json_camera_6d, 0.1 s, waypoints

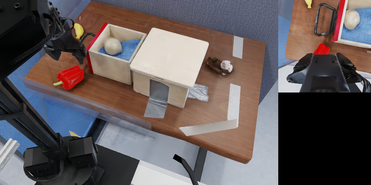R -164 -86 574, 4 35 94, 98 16 -10, 55. Camera 520, 0 -58 -81
{"arm": {"position": [-0.164, -0.086, 0.574], "rotation": [0.185, -0.925, 0.332, 0.982, 0.160, -0.103], "gripper": 0.055}}

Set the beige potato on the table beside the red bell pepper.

{"arm": {"position": [-0.153, -0.094, 0.573], "rotation": [0.121, -0.932, 0.342, 0.992, 0.098, -0.086], "gripper": 0.056}}
